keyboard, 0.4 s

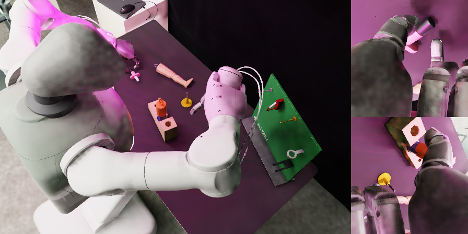R 104 920 577, -41 86 -30, -58 -50 -64, 94, tips -62 -44 199, -62 -157 197, -26 -78 97, -6 -81 91, 13 -87 80. L -223 1131 958, 4 100 -6, 86 0 51, 29, tips -49 79 193, -51 119 194, -28 80 95, -8 83 91, 11 89 81. Camera 1156, 0 86 51, 100 0 0

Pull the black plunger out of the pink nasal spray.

L> f5
